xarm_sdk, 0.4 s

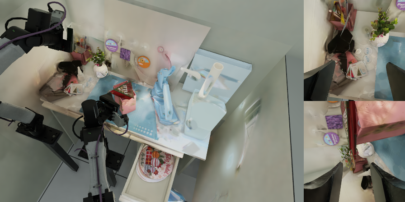R 227 -119 166, 94 -14 -32, -32 3 -95, 45. L 340 151 308, 81 7 -58, 8 -100 0, 87. Camera -215 -409 958, 54 10 -84, 33 -94 9
right.set_servo_cartesian([226.6, -119.0, 165.6, -108.6, -0.9, -98.2])
right.set_gripper_position(438)
left.set_servo_cartesian([340.1, 150.8, 308.0, -179.8, -54.6, 4.4])
left.set_gripper_position(846)

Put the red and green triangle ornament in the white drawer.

right.set_servo_cartesian([264.1, -120.9, 165.1, -107.6, 0.1, -96.6])
right.set_gripper_position(443)
left.set_servo_cartesian([339.9, 150.8, 307.8, -179.8, -54.5, 4.4])
left.set_gripper_position(850)
